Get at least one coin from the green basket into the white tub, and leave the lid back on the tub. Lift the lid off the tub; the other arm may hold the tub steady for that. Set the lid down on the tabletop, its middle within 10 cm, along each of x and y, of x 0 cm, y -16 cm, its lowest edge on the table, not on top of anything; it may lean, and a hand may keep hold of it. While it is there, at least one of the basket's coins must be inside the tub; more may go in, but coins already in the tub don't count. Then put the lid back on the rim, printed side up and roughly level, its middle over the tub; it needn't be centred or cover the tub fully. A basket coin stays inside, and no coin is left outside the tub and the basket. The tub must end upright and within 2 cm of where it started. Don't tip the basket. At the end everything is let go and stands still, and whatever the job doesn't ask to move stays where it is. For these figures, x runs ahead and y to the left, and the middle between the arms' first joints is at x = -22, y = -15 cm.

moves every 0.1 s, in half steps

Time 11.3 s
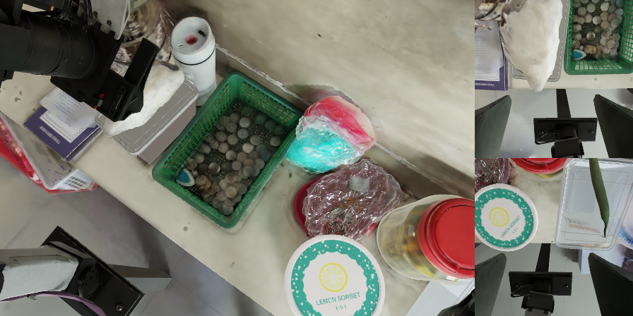C572 R570620237525589539581502442087 L460620317529587539581499442087

R482510516
R465520533498502501500
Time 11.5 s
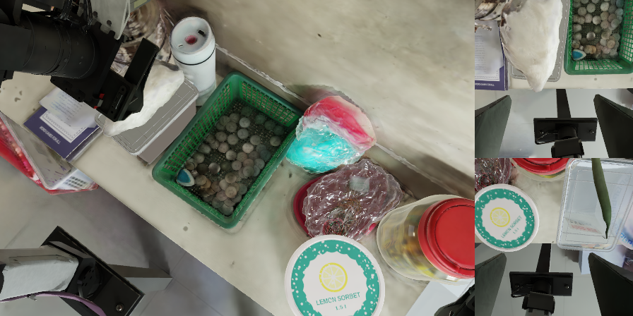C572 R569622239523589539582503443087 L460620317529587539581499442087

R447528546498504504491
R443524547498510501491
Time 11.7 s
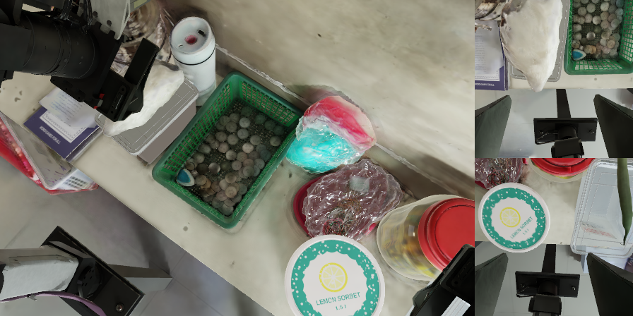C572 R564625244520590538583504444081 L460620317529587539581499442087

R441524545500514500494
R458512531500514497500
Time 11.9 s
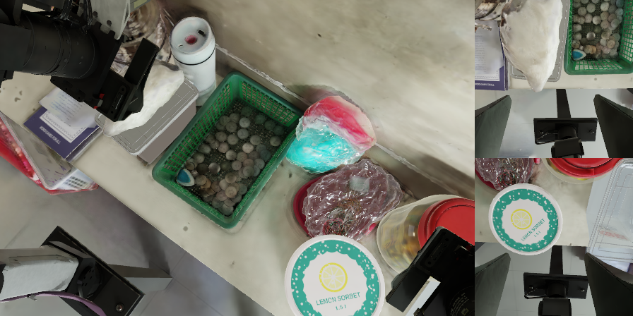C572 R560627248520591537583505444079 L460620317529587539581499442087

R460512529500514497493
R457514536500514497493
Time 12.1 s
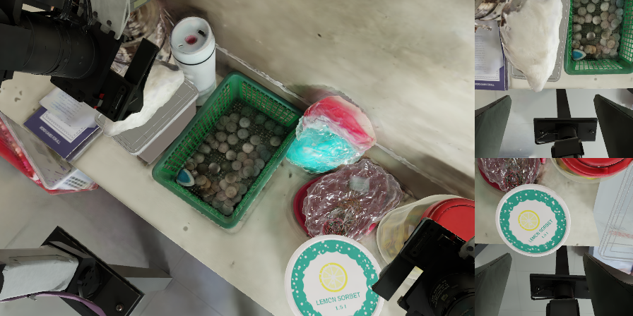C572 R557629251520591536582505443076 L460620317529587539581499442087

R446524544499512498500
R463520534499514498500
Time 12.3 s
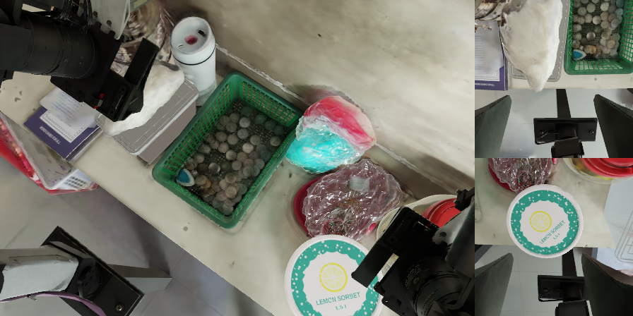C572 R550631255520591536581505442072 L460620317529587539581499442087

R465526538497514500493
R462530543497514500493
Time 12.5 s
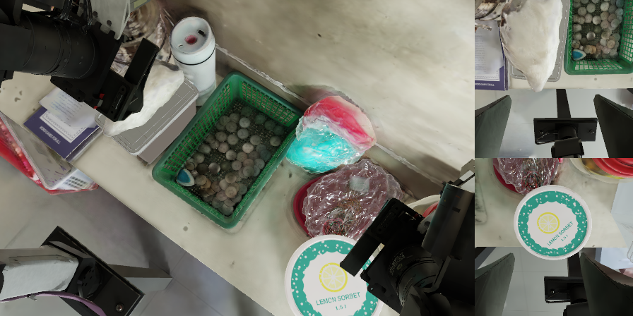C572 R547633258520592535580505441068 L460620317529587539581499442087

R449536552496512501500
R463528537497512500500
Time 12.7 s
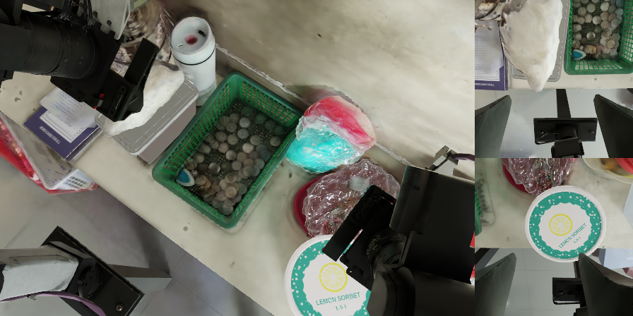C572 R542636262519592534580506440066 L460620317529587539581499442087

R464528539497512500494
R460526544499512498494
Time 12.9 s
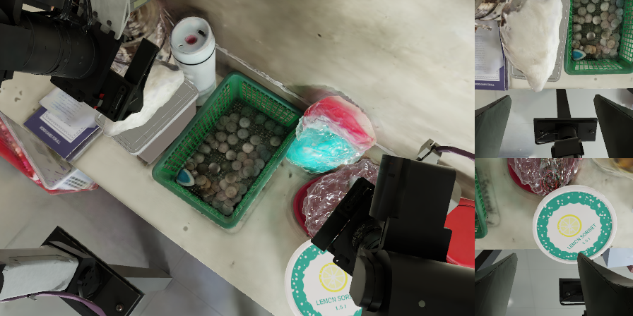C572 R539638265519593532579506439062 L460620317529587539581499442087

R448532555497512500500
R463524544499510498500
